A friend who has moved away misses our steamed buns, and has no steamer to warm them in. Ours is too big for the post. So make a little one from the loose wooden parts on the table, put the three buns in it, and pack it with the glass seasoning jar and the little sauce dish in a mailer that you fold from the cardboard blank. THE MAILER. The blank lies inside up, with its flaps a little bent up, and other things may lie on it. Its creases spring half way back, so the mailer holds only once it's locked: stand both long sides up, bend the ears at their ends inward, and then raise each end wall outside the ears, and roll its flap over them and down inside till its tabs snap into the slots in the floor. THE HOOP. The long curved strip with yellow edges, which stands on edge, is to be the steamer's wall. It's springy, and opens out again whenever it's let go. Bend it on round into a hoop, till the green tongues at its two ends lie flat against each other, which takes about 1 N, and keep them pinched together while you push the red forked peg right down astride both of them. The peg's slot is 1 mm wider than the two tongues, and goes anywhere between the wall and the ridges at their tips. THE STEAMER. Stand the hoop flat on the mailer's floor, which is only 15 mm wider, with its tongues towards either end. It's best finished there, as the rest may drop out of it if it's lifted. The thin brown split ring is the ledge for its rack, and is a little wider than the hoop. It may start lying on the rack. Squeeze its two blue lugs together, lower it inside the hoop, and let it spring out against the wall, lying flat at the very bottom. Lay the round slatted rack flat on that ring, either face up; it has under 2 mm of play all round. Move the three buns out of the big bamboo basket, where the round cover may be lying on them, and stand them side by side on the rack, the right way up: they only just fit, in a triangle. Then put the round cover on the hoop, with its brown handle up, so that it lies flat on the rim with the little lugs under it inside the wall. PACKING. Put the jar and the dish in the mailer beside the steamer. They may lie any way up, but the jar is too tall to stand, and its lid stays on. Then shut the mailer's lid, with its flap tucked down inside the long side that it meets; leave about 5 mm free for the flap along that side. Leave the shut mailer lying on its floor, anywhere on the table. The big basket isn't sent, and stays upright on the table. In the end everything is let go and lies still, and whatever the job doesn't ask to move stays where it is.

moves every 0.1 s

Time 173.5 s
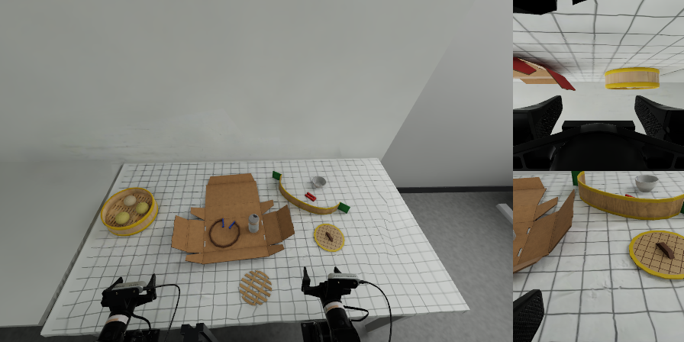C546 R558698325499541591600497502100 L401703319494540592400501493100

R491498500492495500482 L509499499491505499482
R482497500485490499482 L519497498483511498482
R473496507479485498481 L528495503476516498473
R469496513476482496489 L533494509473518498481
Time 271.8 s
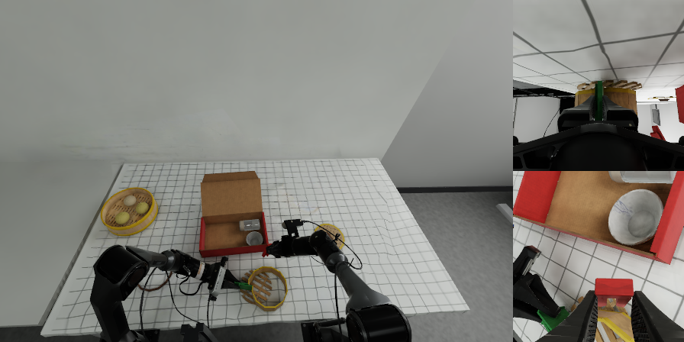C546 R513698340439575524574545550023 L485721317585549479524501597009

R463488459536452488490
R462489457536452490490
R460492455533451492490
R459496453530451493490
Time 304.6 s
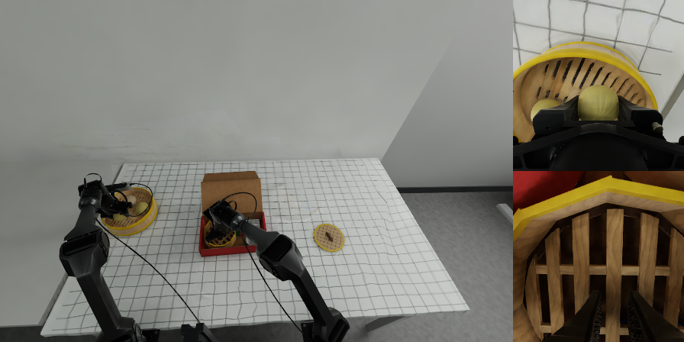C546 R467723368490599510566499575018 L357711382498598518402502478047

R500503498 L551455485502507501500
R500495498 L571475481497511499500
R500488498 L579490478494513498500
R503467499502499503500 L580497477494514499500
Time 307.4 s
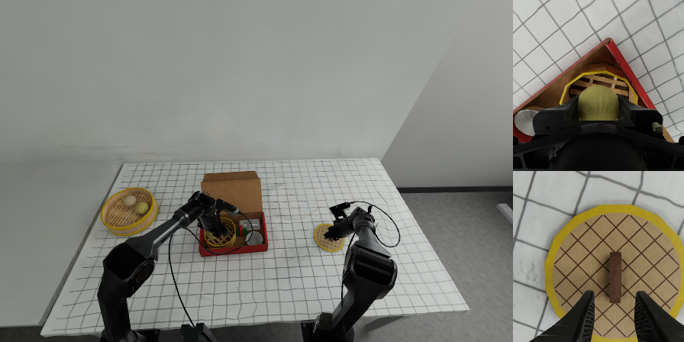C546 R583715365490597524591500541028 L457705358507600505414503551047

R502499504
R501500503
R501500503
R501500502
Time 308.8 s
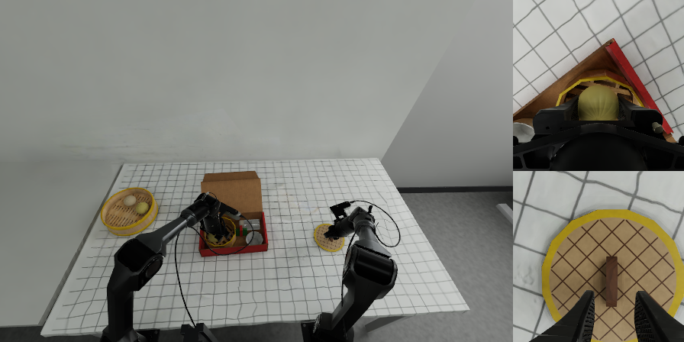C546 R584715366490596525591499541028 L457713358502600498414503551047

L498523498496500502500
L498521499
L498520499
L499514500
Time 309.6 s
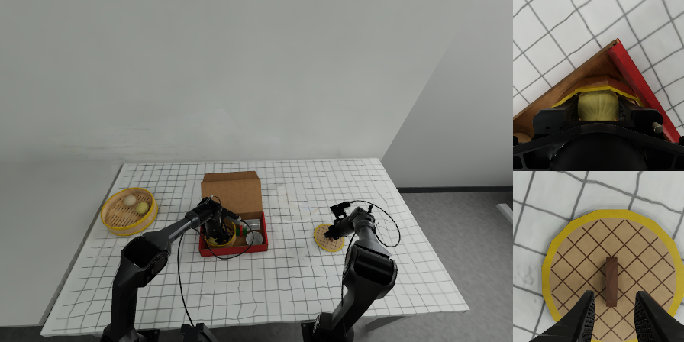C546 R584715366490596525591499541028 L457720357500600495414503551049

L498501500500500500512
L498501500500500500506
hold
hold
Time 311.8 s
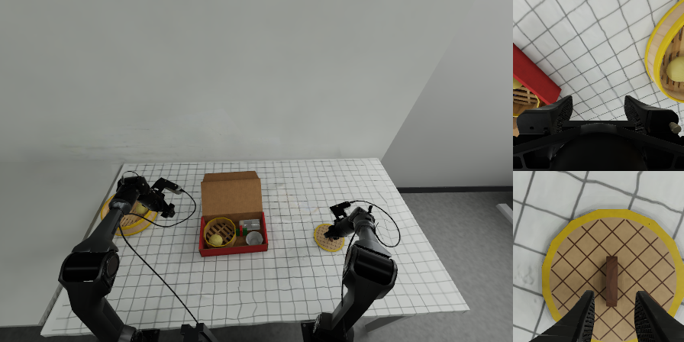C546 R584715366490596525591499541028 L406692376514596523412502548071

L427497536511502501500
L427499536511503502500
L426501536511503503500
L436516532508504502500
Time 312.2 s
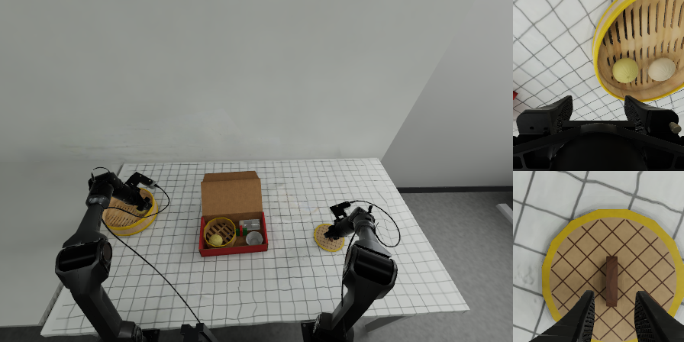C546 R584715366490596525591499541028 L380694387512594532413495549071

L446530527504504501500
L467537521500505500500
L482537517499505499500
L494521512500504499500
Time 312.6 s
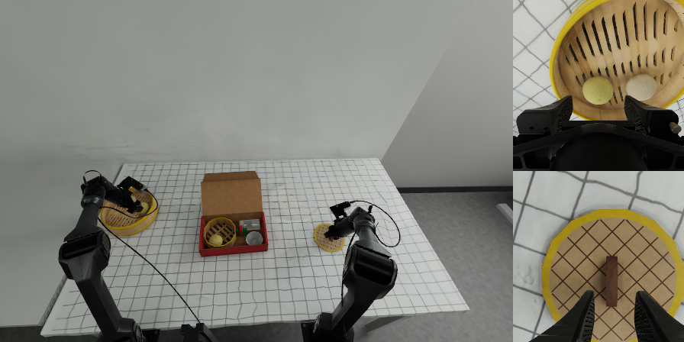C546 R584715366490596525591499541028 L368707391514594530416495553071

L499507509502502499500
L500498508
L500495507
L500496506
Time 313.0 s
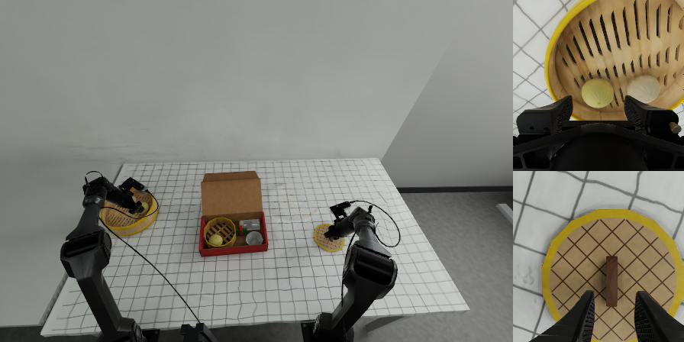C546 R584715366490596525591499541028 L368708392515594530416496554071

L500497506
L500498505
L500499503
hold
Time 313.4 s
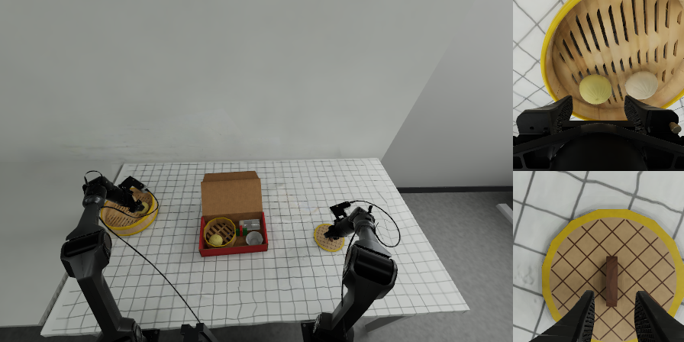C546 R584715366490596525591499541028 L368707393515594532416495554071

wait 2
L501510502496500499500
L503520505492500498500
L505526504490500497500
L507528500489500497500
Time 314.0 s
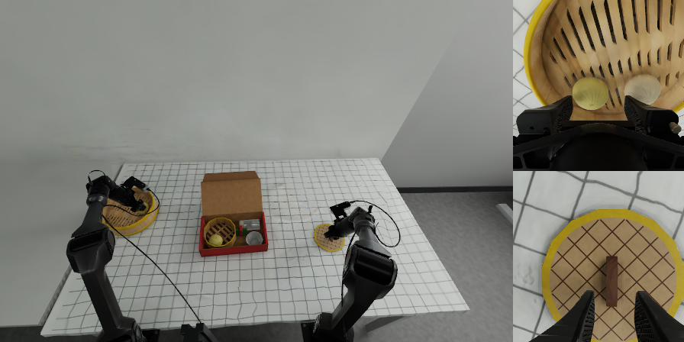C546 R584715366490596525591499541028 L368713396517595528416499554071

L508526500492500498500
L507524501495500499500
L505516500
L503508499
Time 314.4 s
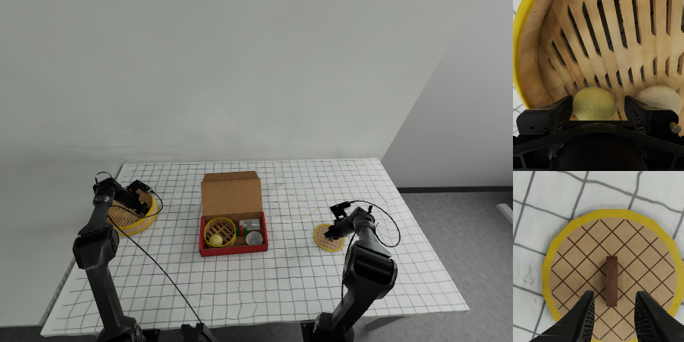C546 R584715366490596525591499541028 L369720396519596523416503554071

L502500498
L502497497
L502498497499500501469
L502498497499500501469
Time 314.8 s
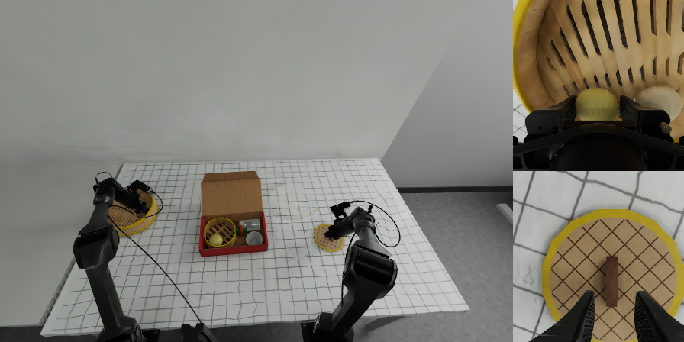C546 R584715366490596525591499541028 L369720397519596523416503554052

L502498497499500501483
L501498497499500501495
L501498497499500501495
L501498497499500501495
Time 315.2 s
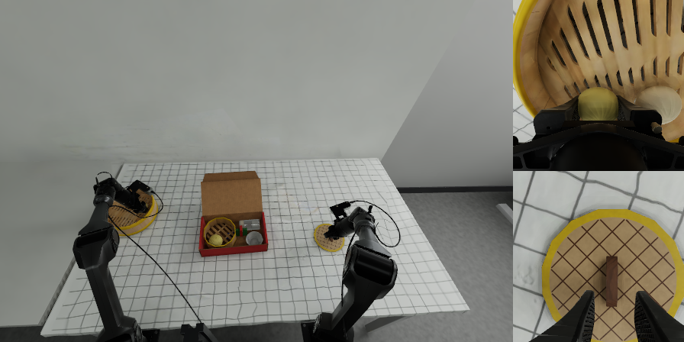C546 R584715366490596525591499541028 L369720396518596522416503554045

L501498498499500500505
L501498499
L503477498503501501500
L504455497507502502500
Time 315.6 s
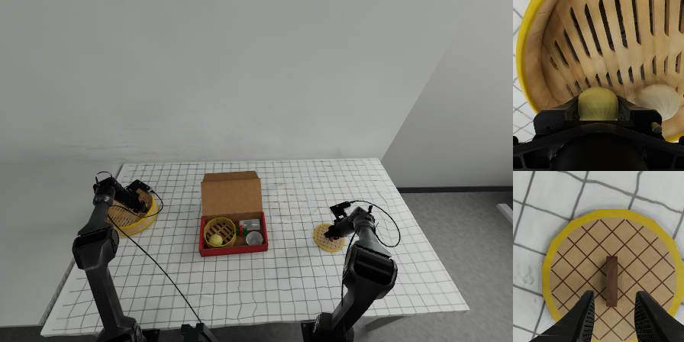C546 R584715366490596525591499541028 L369716396517596524416501554045

L520443492508506502500
L535442487508511502500
L556463480503516501500
L570482477498520499500
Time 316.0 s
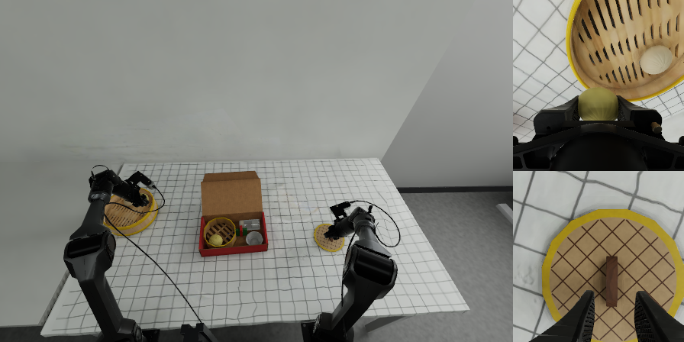C546 R584715366490596525591499541028 L381699393517594530423494563045

L577497475496522498500
L578502473495524498500
L578502473496525498500
L577501473497525498500
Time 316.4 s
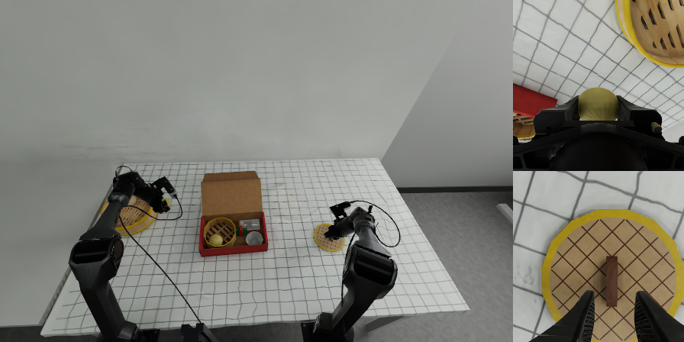C546 R584715366490596525591499541028 L406698386525595520442498581045

L577501474498525498500
L577501473499526498500
L577501473499527498500
L577500473500527498500
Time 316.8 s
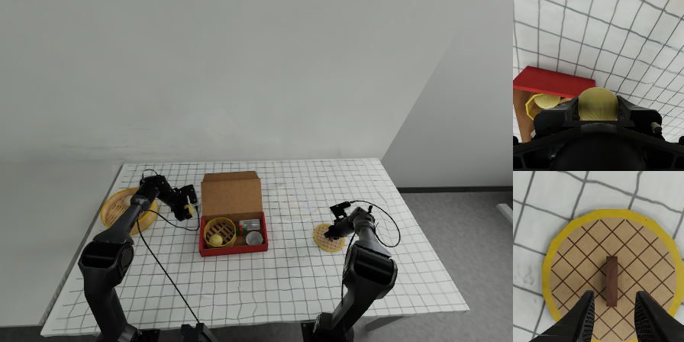C546 R584715366490596525591499541028 L432698379530595511468499595045

L577500473501526498500
L577501472501526497500
L572506474500524498500
L567511478499523498500
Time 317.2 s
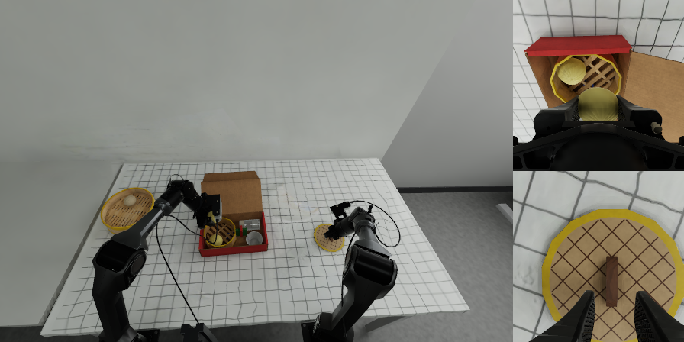C546 R584715366490596525591499541028 L456699372533594503496498600045

L548522485497516499500
L531530490494511501500
L515523496495506501500
L506512500497503500500
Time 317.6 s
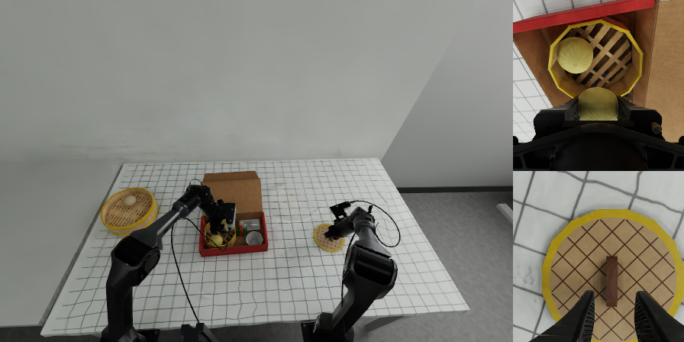C546 R584715366490596525591499541028 L466706369532594495508502600045

L503504500
L502501500
L502501500
L502501500
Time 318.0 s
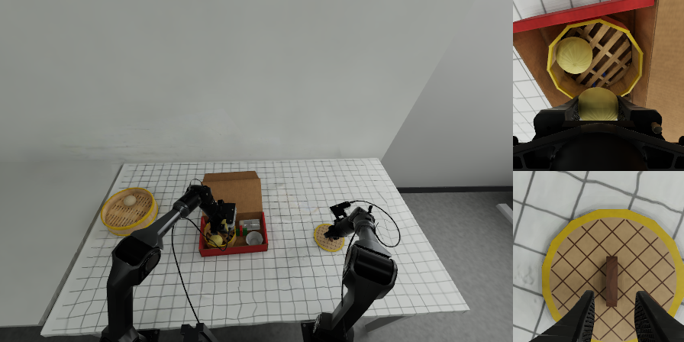C546 R584715366490596525591499541028 L467706369533594495509502600045

L502501500
hold
hold
hold
